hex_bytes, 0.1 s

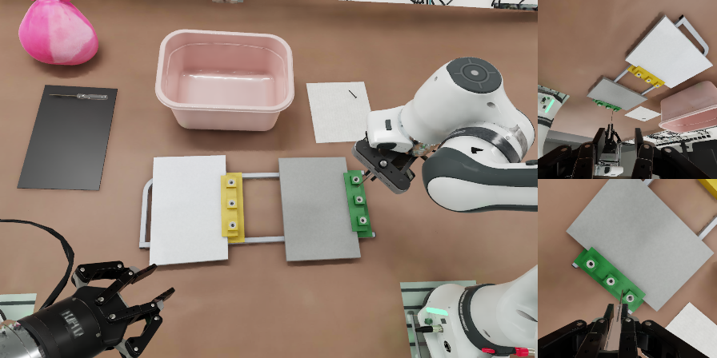R 310 715 313, -2 100 0, -71 -1 71, 10. L -108 542 51, 56 67 49, -65 0 76, 38. Camera 859, 9 92 37, 99 -10 0

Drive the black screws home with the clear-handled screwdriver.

7E98118028037FB5C3FFF8008008008008008008BC
